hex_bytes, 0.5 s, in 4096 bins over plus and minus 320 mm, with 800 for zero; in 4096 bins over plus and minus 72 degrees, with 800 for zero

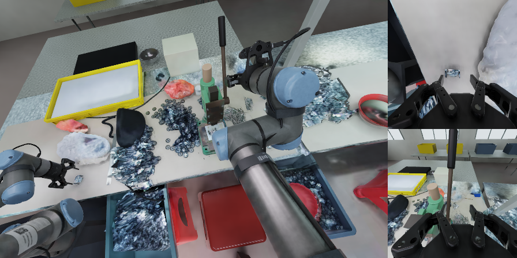R 115 430 459, -21 58 79, 97 0 25, 66. L -741 772 177, 0 100 0, 8 0 100, 72. Camera 822, -10 87 48, 99 12 0

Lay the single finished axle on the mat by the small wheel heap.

46181F6868768057AC3E58008008008008008002DE
